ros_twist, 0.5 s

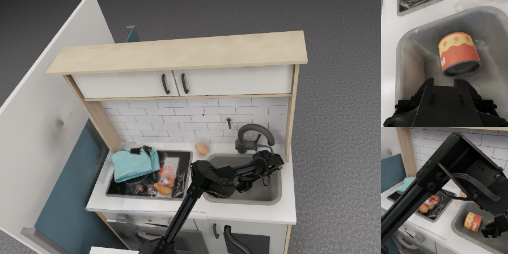R 288 -192 -4, -2 68 -74, 95 -23 -23, 29. Camera -210 -242 855, 64 21 -74, 11 -98 -18

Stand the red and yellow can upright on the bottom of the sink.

twist: {linear: {x: 0.000, y: -0.001, z: -0.031}, angular: {x: 0.13, y: -0.08, z: 0.23}}
gripper: {position: 0.029}
